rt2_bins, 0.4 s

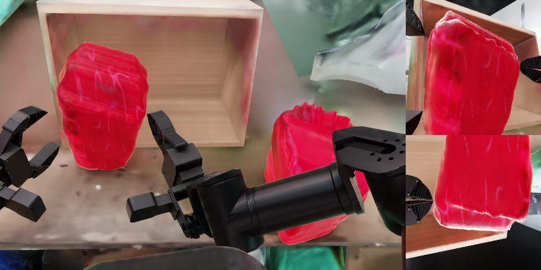R 611 -62 160, 96 26 12, -10 -9 99, 0. L 650 136 135, 73 -68 -1, -6 -5 -100, 94. Camera -4 8 857, 62 -17 -77, -20 -98 5

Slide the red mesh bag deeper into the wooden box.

0 124 128 132 128 128 128 255 122 129 128 128 128 128 0
